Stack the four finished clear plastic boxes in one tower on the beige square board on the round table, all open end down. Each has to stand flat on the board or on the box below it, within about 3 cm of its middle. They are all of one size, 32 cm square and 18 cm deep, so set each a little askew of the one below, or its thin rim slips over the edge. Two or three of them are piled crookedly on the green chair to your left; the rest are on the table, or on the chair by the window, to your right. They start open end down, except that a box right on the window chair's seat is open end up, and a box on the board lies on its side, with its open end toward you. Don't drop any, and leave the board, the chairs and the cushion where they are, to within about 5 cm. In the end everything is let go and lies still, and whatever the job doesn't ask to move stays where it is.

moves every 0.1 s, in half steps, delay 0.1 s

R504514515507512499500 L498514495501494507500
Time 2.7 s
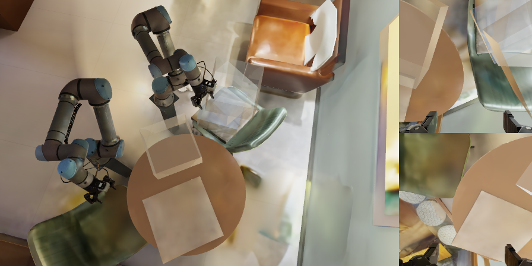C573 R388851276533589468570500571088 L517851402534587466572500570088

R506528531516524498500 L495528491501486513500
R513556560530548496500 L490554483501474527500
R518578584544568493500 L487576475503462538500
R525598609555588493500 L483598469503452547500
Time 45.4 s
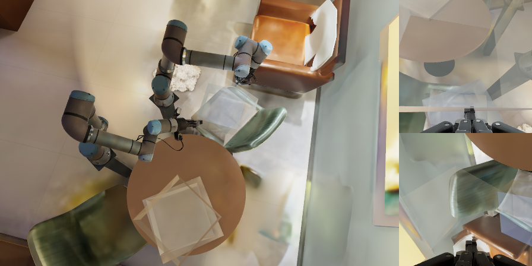C573 R507866379582549528443570542001 L561871442458586471426486566000

R444322353495482496500 L429370343485496504500
R442324353495482496500 L428372340485496504500
R441326350494482498500 L427374337483496504500
R441328350494482498500 L426374335482496505500
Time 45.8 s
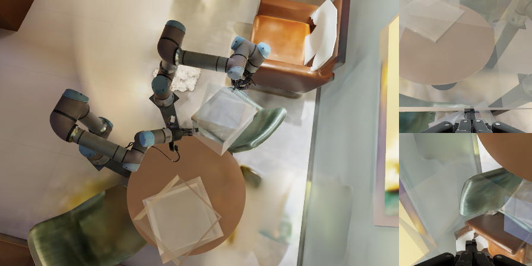C573 R501848363581549532441572537001 L554858426458584467425488566000

R439334345493482497500 L423376330481494505500
R438338342493484497500 L421378326481494505500
R436348337492486499500 L418380323482494507500
R433354332492488499500 L415382319482492507500
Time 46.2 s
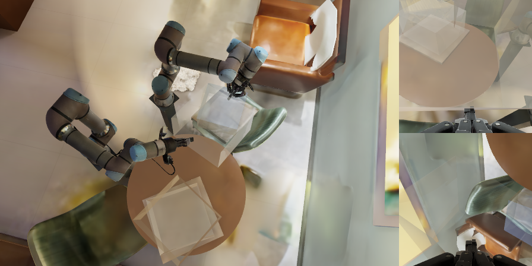C573 R494826341578551537439573530001 L544842404457580459424492564000

R431370322493492501500 L408384314483492510500
R430382315495494502500 L403386312484490511500
R428406303496500505500 L397392309487488514500
R427422296495506507500 L394394306488488517500
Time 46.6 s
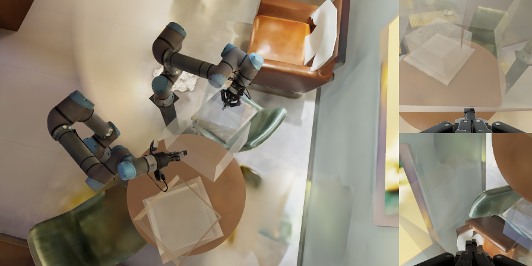C573 R486811319577553537437573526001 L534830383456576453421493561000

R426442289496510509500 L391400304491486520500
R424458284497514512500 L387406303492484523500
R424472282496518514500 L386412300494484524500
R425482280495520515500 L384416299493482525500
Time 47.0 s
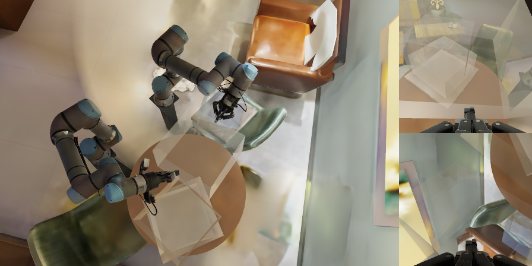C573 R477804293576557532435571528001 L522818360453571448418488556000

R425490280495520517500 L386424296493482525500
R426494278495520517500 L385430293491482525500
R425494280493518517500 L389436288490482522500
R425494280491518516500 L391440285489484519500
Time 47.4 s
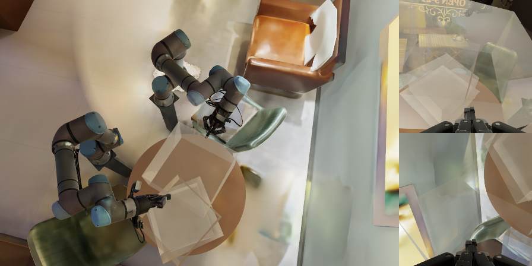C573 R469803265574563524433567532001 L509810336451565442415481550000

R427498281490518513500 L397450281488486517500
R427500281488516512500 L400460278487486516500
R435518289489514510500 L412488281488488512500
R441534294490512509500 L418514286490490509500
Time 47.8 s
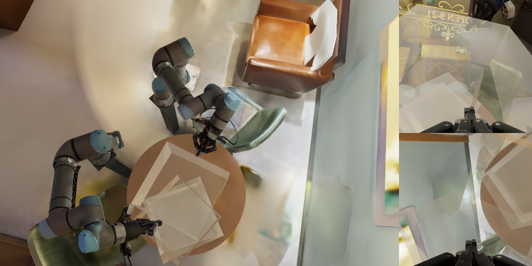C573 R460803238572568516431564534001 L498804311451559436414477545000

R459556328491506505500 L439546319494492504500
R475572361494502504500 L458572351497494501500
R491574405 L475580396501496498500
R505574439498496499500 L487582429503498497500
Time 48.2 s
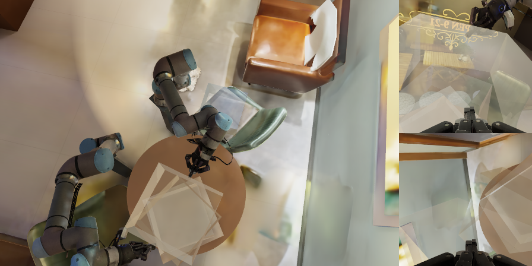C573 R455810217570570512431563535001 L492809291452557433413477543000

R508552466 L493566456
R509536484 L496546474
R508518497 L496528483
R508506501 L496516489
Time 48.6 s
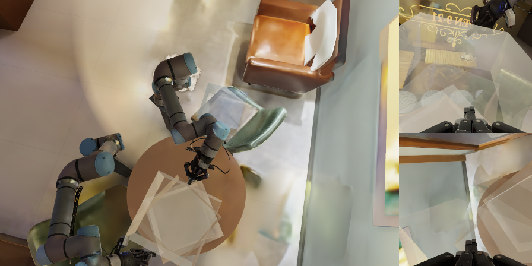C573 R455817213570571512430563533001 L491816287453558433412477542000

R507500505 L497510492
R506498507 L497508492
R506496507 L497506492
R506496507 L496506494
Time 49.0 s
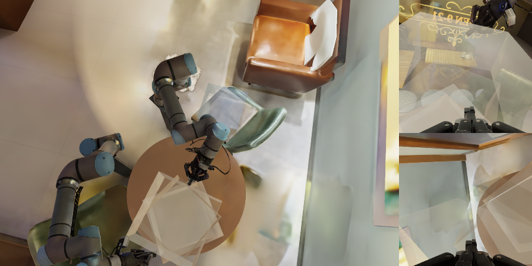C573 R455818212570571512430563533001 L491817286454559434412477542000

R506494507 L496506494
R506494507 L496504494
R506494507 L496504494
R506494507 L496504494
R506494507 L496504494
R506494507 L496504494
R506494507 L496504494
R505494509 L496504494
R505496509 L496504494
R503504508 L496514494
R500512504 L495524496
R498518504 L493534497499500502500
R496522505498500499500 L492538499
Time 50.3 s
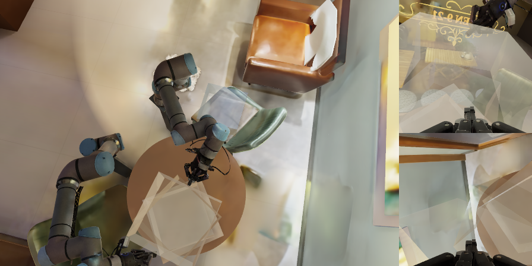C573 R455819212570571512430563534001 L491818286453559434412477542000

R498518506 L492530499
R498510506 L494522498
R492504488 L503512514
R486498472 L511506529
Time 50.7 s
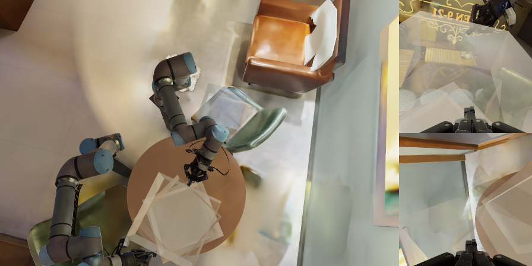C573 R455822212570570512430563533001 L490822286453558433412477541000

R474480465487500494500 L520514550501496503500
R463466455477500488500 L530522567502490505500
R453434469457502475500 L534540589506480511500
R444406482438504462500 L538556604508472517500
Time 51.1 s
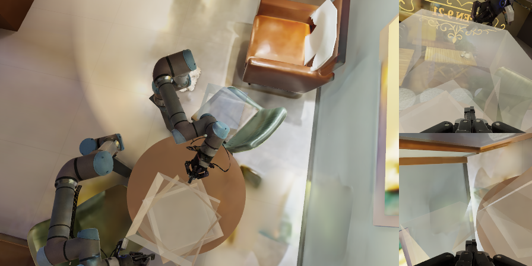C573 R452820208572569508432567530001 L492824292454558433412475540000

R441386511423506451500 L539570617511464520500
R439378535415506446500 L542578625512460523500
R442382564413504445500 L541582627512458523500
R447390588413502445500 L541582627512458523500
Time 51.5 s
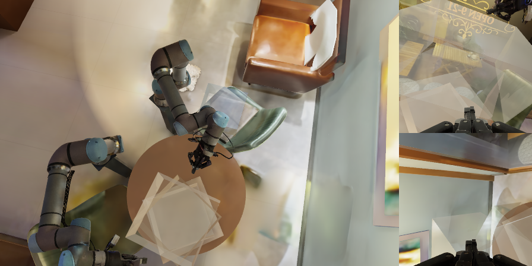C573 R445806208584552487448585507001 L497832306459557429409466525000

R454406611415500450500 L540580624510460522500
R460420629416498453500 L539578621510460522500
R467438641417498460500 L539576617508462521500
R472454649420496463500 L538574614508462521500
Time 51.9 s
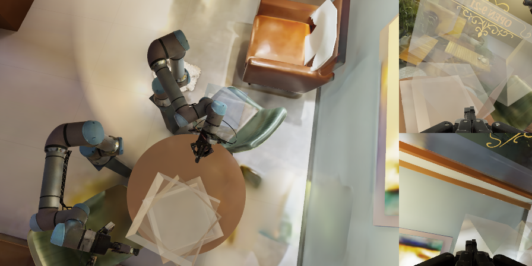C573 R440796218592529474465591480001 L501841319465557426410458510000

R479470654422496468500 L537572612508462521500
R485482659424496469500 L537572610509464519500
R490496664423496471500 L536570609509464519500
R496506666423494471500 L536570609509464519500
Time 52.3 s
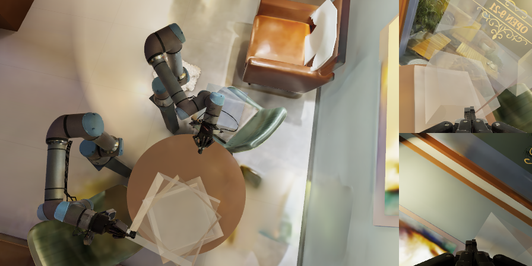C573 R438791237595504469480582447001 L505850334472557423414449493000

R500518672424492469500 L536570609509464519500
R504526676422490468500 L537572612508464521500
R507538686420486468500 L538574614508464521500
R508550689418484467500 L539576617508462521500
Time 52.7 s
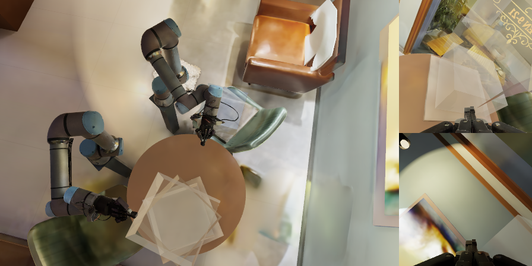C573 R438792254595485473489567426001 L509858346478558421420443481000

R510564703413478464500 L540580624508460523500
R511578712408474465500 L542582629508458523500
R512594719402470464500 L543586636508456523500
R514608724398466464500 L544590641509456526500
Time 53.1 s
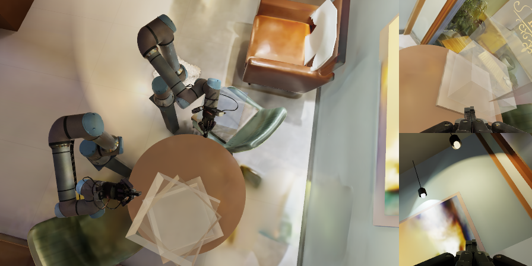C573 R439799281593463493506532406001 L514868362486559420432436465000

R510588672421474472500 L534570608507466518500
R506564618445480481500 L524548576505476513500
R502540566470488489500 L514526543501486507500
R501520533485494495500 L508514521500492504500
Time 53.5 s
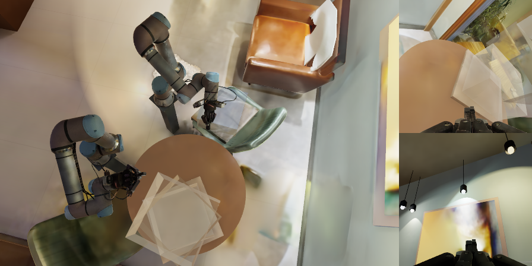C573 R441808299588454514517503401001 L517876374492560421441433455000

R499510517493498497500 L505506509
R499504508 L503502503
R498502504
hold
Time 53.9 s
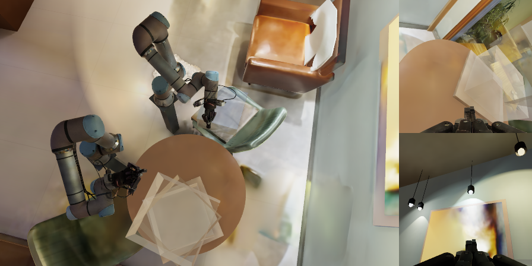C573 R441810302587454518519497402001 L518877376493560420443432453000

hold
hold
R505532550476490494500 L512522533502490505500
R509566600452482486500 L521544568504480511500
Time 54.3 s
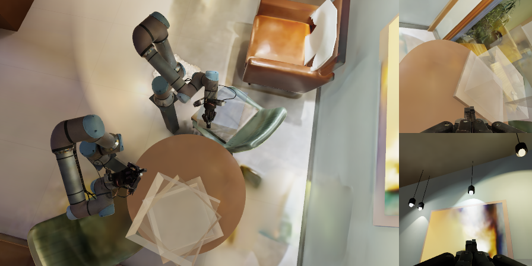C573 R440811303587453518519497402001 L518877376493560420444432453000

R515602646429472478500 L531566600505468518500
R519628676413466473500 L534578622506462520500
R522648686406462470500 L536584633508458523500
R525660689404460469500 L536586638507458525500
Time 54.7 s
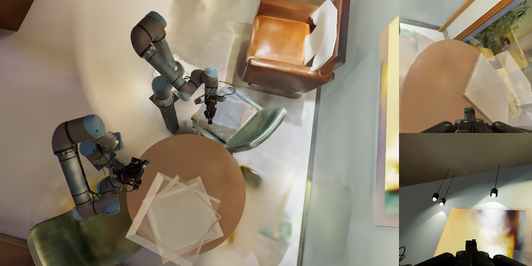C573 R442823321579455542528466410001 L522885388500562421456429445000

R528668687404458469500 L537588640505456524500
R532674682405460468500 L537588640505456524500
R537678675406458466500 L536590642505456524500
R542680671407458462500 L537592645505454524500
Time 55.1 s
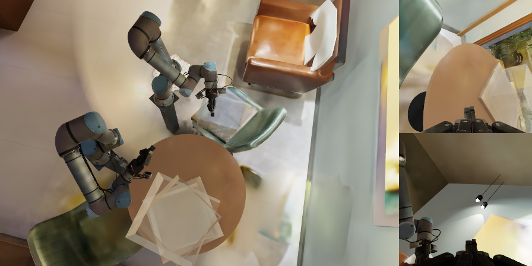C573 R446843344564468570535431437001 L527895405508564424474427437000

R549682667410456457500 L536594649505454524500
R556684664411456453500 L537596651504452526500
R562684660416452448500 L538596654504452526500
R566684655417448445500 L537598656503452528500
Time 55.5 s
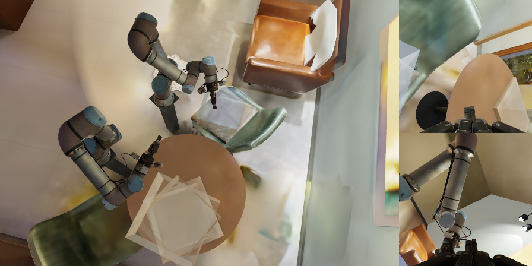C573 R451865364545489589528408474001 L532906423516567427494427432000

R571684648423444442500 L535596655501452527500
R573684643424442443500 L535596655501452527500
R580686637425440441500 L534596654501452527500
R583686634425440441500 L533598656500452526500
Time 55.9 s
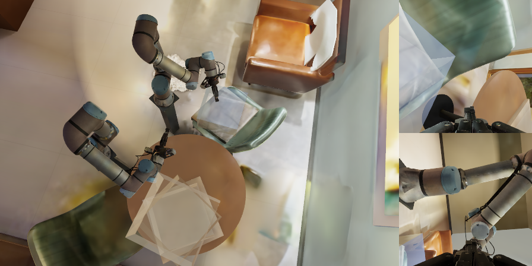C573 R459888382523512597507401511001 L536918441522570432516428432000

R596688626425438441500 L534600658500452526500
R606688622424438443500 L535600661498450525500
R622688610424436443500 L534602663498450525500
R633686601424436443500 L534604663497448527500
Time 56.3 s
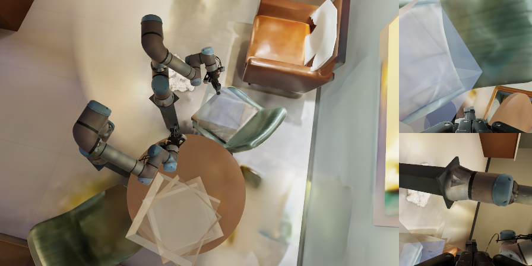C573 R468908395505536593481409536001 L540928458527572436534431437000

R646686585425432446500 L533606665495448526500
R656684572426428448500 L531606664494448528500
R666682555431420453500 L530610661493450527500
R673680542433416458500 L530612657491450526500
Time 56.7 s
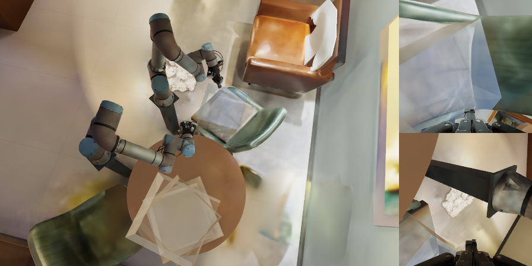C573 R487933406490566574446434552001 L545943480533574442557435449000

R675672528437412464500 L527612649491452526500
R676664517442410468500 L526612640489454526500
R655640510451420477500 L521602618490460522500
R635620506460432483500 L516590599491466520500
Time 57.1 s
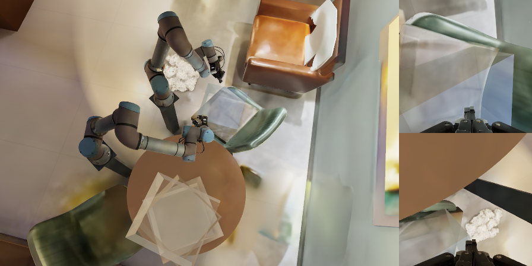C573 R505951409480583552423454544001 L548954495535576445571440463000

R592582503472452488500 L510564568494476513500
R558552501483470493500 L508542543496484509500
R532528501491484496500 L505522524498492506500
R515514500496492498500 L503512512
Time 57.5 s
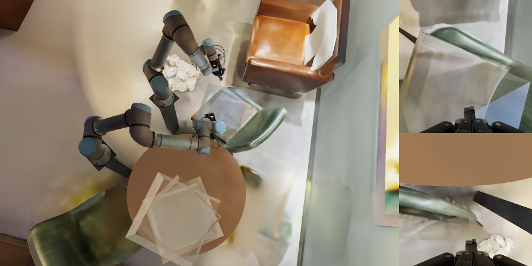C573 R519963410475591534411464530001 L549963505537576447579444474000

R508506501 L502504505
R504502502
hold
hold
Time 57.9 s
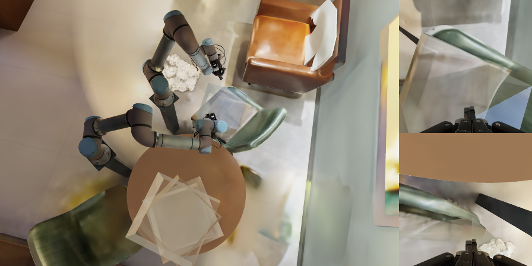C573 R520964410475591533411465528001 L549964506536577447579445474000

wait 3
R500520511 L493522495
R500540520499500497500 L490546489503500499500
R503572534 L484576482
R503598543498500495500 L479598473
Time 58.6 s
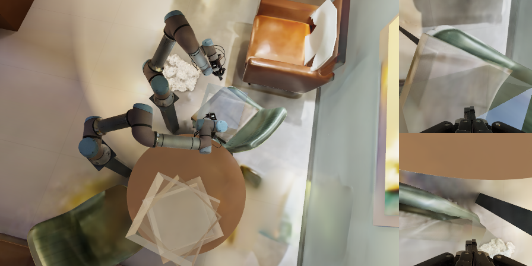C573 R520967411475591533411465528001 L549967505537577447579445474000

R505592544 L479588467
R503578543 L479574463498500499500
R504552537 L482548462
R506532531 L484530461
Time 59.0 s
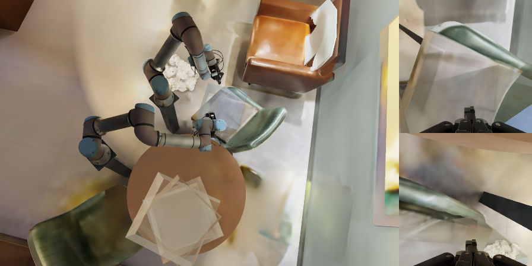C573 R520977416476592533410467529001 L547977502537577448579444474000

R506516522 L489516469
R504508515 L492508479
R503504508 L495504487
R502502505 L497502492
